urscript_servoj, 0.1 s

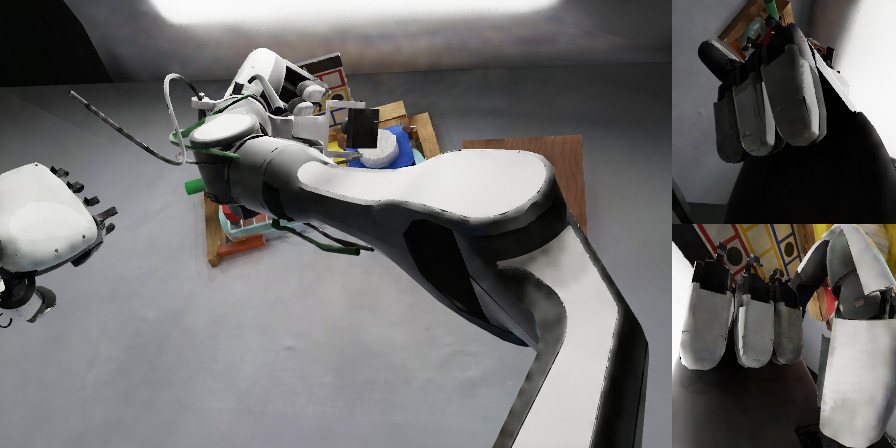R joints -17 -113 102 -78 -37 -14, 561 71 83, 1 0 -100, -85 -52 -1, 0, tips 40 86 64, 41 61 70, 22 76 5, 36 77 -8, 48 76 -26. L joints 47 -29 32 -46 -26 127, 361 281 130, -2 -12 -99, 93 -38 3, 31, tips 37 -96 66, 37 -37 68, 23 -70 6, 37 -68 -8, 51 -65 -21. Camera 6 -211 719, 56 29 -77, 20 -96 -22
servoj([-0.2966, -1.9691, 1.7734, -1.3575, -0.6379, -0.2398]) # right
rq_move(255) # right
set_thumb([0.040, 0.086, 0.064]) # right
set_index([0.041, 0.061, 0.070]) # right
set_middle([0.022, 0.076, 0.005]) # right
set_ring([0.036, 0.077, -0.008]) # right
set_little([0.048, 0.076, -0.026]) # right
servoj([0.8123, -0.5023, 0.5535, -0.7985, -0.4479, 2.2087]) # left
rq_move(173) # left
set_thumb([0.037, -0.096, 0.066]) # left
set_index([0.037, -0.037, 0.068]) # left
set_middle([0.023, -0.070, 0.006]) # left
set_ring([0.037, -0.068, -0.008]) # left
set_little([0.051, -0.065, -0.021]) # left

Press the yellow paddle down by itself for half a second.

servoj([-0.3126, -1.9813, 1.7898, -1.3745, -0.6289, -0.2225]) # right
rq_move(155) # left
set_thumb([0.037, -0.095, 0.066]) # left
set_index([0.037, -0.038, 0.067]) # left
